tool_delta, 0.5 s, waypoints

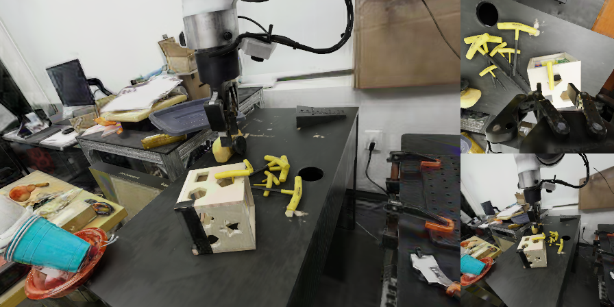R -46 200 447, -7 100 0, -24 -1 -97, 48. Camera 440, -11 47 88, 98 22 0

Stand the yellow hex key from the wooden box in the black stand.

R491507564501508483500
